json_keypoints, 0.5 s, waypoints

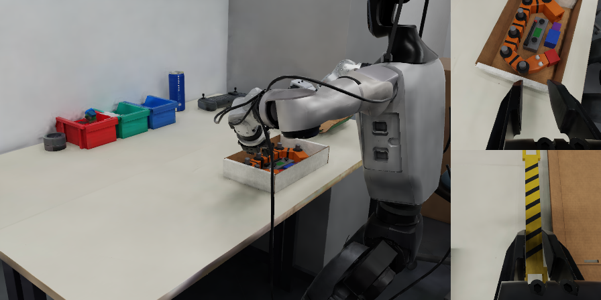R 378 -264 56, 67 -1 -75, 2 -100 3, 19. L 242 136 97, 21 -68 -71, -96 -29 -1, 29. Camera -319 966 478, 58 -73 -35, -78 -62 0
{"right": {"points": [298.4, -262.4, 145.0, 378.0, -243.9, 54.9, 378.7, -283.2, 56.1]}, "left": {"points": [216.8, 216.8, 181.8, 218.4, 128.6, 96.9, 265.7, 142.7, 97.4]}}

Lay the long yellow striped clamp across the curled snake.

{"right": {"points": [271.4, -224.5, 174.7, 332.7, -167.5, 88.1, 344.3, -183.8, 87.9]}, "left": {"points": [215.1, 217.9, 179.3, 216.8, 129.8, 94.3, 262.9, 144.2, 94.0]}}
